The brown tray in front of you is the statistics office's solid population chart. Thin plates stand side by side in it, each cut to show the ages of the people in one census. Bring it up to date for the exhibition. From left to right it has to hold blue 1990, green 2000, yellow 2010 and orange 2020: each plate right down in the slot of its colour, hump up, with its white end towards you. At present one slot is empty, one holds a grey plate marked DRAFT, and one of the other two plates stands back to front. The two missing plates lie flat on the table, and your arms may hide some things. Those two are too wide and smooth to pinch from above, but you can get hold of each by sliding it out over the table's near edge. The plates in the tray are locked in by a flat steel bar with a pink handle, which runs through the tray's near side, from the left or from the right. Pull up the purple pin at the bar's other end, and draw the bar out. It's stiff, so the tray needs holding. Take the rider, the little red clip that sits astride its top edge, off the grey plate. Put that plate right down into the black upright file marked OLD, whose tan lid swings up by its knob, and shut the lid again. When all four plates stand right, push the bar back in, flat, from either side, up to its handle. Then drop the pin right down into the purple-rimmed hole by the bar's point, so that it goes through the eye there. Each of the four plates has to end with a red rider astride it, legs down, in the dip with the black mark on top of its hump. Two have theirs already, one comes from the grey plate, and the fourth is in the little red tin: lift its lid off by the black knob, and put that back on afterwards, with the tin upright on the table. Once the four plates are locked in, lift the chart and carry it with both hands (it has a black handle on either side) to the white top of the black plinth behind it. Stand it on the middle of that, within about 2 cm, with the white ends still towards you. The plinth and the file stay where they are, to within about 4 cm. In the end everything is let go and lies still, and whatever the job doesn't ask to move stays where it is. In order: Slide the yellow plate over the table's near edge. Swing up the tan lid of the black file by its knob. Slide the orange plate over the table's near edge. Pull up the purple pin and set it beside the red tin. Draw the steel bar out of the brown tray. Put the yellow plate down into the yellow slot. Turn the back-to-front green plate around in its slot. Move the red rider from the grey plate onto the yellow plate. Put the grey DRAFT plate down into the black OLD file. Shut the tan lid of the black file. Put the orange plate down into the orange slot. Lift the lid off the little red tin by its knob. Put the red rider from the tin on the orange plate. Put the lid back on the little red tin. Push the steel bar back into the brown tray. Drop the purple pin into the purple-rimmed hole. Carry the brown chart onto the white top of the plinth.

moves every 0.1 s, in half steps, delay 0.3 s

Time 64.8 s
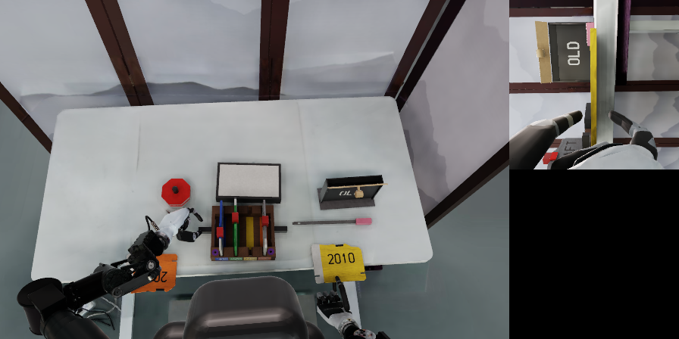C564 R566818313507500600499600500031e584756213 L466803348578563502498500600029e393742281

R505500507
R504500502
hold
hold
hold
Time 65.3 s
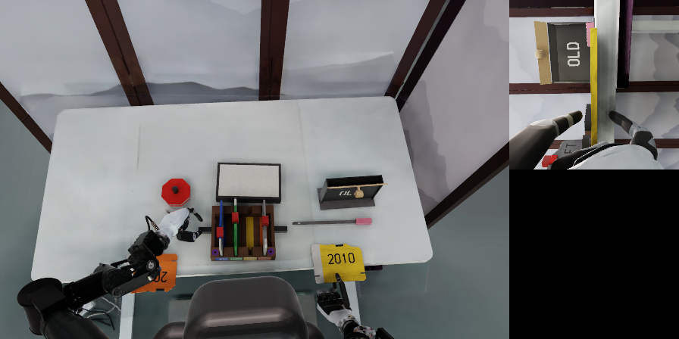C564 R566818315507500600499600500031e586757215 L466803348578563502498500600029e393742281

hold
hold
hold
R500502500500502500479
R500502500500502500479
R498500500500500500490
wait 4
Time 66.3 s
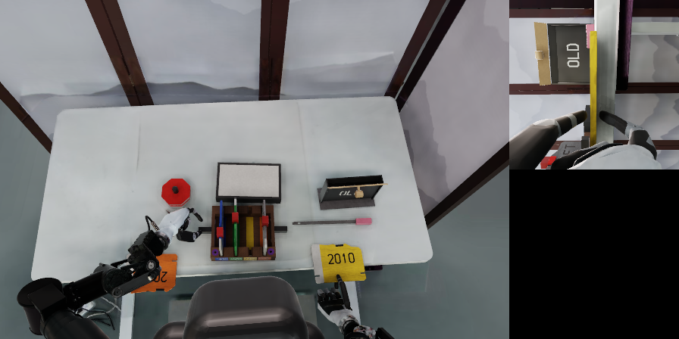C564 R567818315507500600500600500014e586757215 L466803348578563502498500600029e393742281

R500500500500500500488
R500500500500500500488
hold
hold
hold
hold
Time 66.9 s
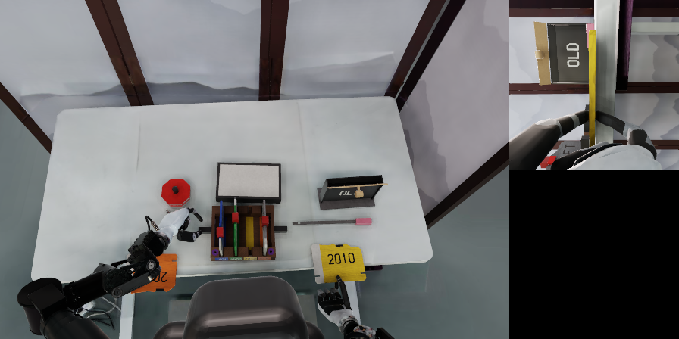C564 R567818315507500600500600500005e586757215 L466803348578563502498500600029e393742281

hold
R500490500
R500482500
R502460498
R500442496
R483430490507492509500e535462487
R465428485511486515500e545450488
R481462486505488507500
R495490493
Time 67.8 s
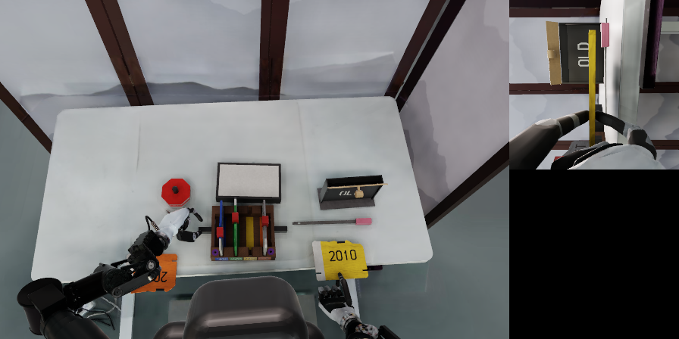C564 R565808315507499600498600502005e587755213 L466803348578563502498500600029e393742281

R502502496
hold
hold
hold
hold
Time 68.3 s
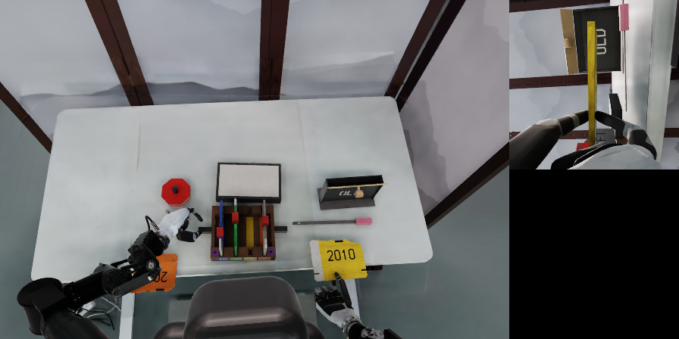C564 R562801314501495600493600505005e593749212 L466803348578563502498500600029e393742281

hold
R489498505502498502500e501504506
R462488521511488511500e510510521
R426470541520476524500e520518542
R401450551527466531500e530524565
R387432550535456535500e537524582
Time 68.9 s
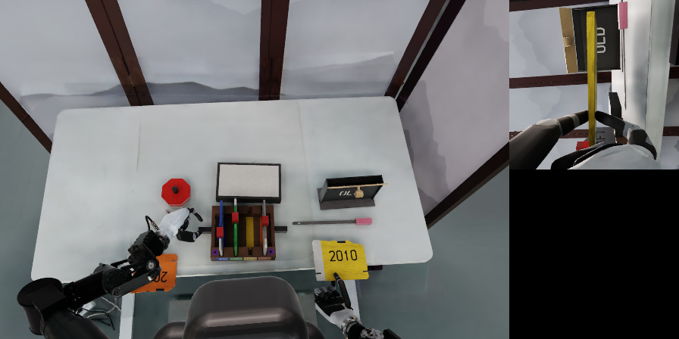C564 R560801314499494600491599506005e594749214 L466803348578563502498500600029e393742281

R386420540539450536500e539518596
R395416525541446532500e539510604
R413414510542444526500e535502606
R436420498540446520500e531492599
R457432488537452515500e526484591
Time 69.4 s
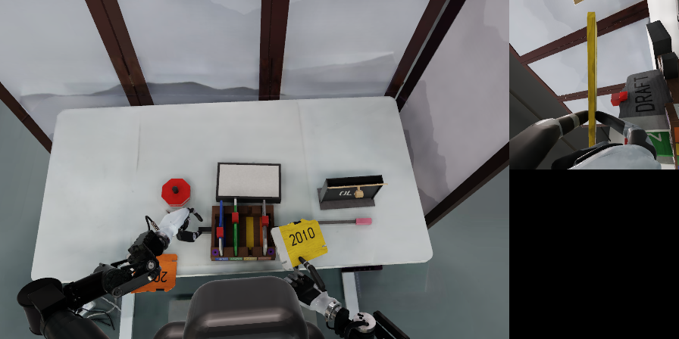C564 R532787322471464589455587521005e601753230 L466803348578563502498500600029e393742281

R475446484531458509500e521480576
R487462487526468504500e515482558
R495476493516482501500e509488535
R500488502506494501500e503494514
R500496502
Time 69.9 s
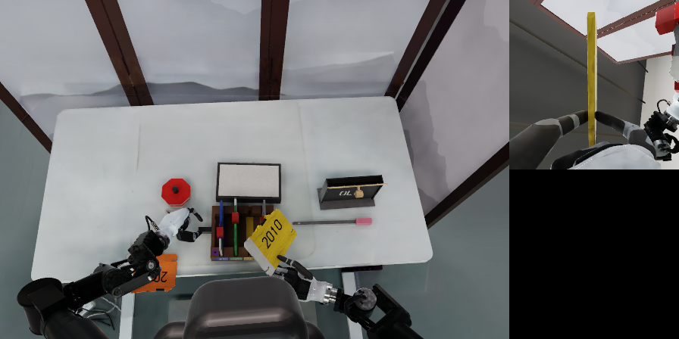C564 R519771317447435555433571519005e607751250 L466803348578563502498500600029e393742281

hold
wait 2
L504494502502502500500e500500500
L511476511512506497500e500496502
L526452522525514494500e498492504
L535428529535522493500e497488508
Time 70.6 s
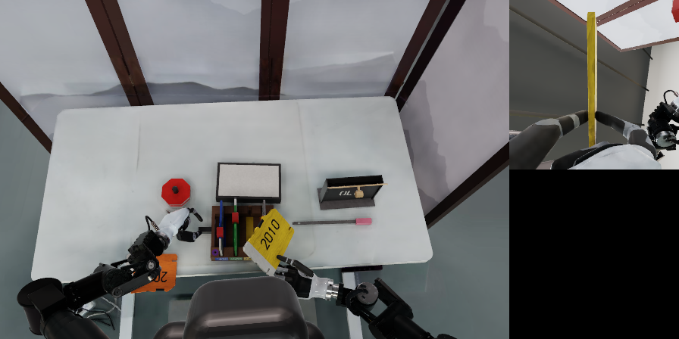C564 R519769317445433549431570519005e608750254 L466803348578563502498500600029e393742281

L545408530543530492500e497486510
L554390523551536493500e497482510
L557380509555540493500e497480512
L561378488559546493500e495478512
L561382467561550495500e497476512
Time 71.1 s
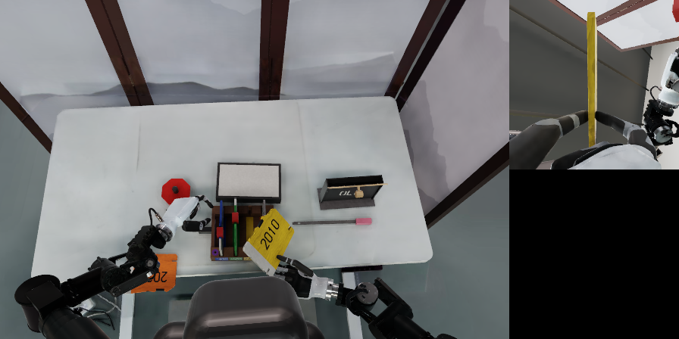C564 R519769317445433549431570519005e608750254 L475786354582557503516471594029e392739282

L557394447558552499500e497476510
L551410430556554503500e497476510
L539428421554554505500e497476510
L528446418552552507500e497478508
L517466419545548510500e497480506
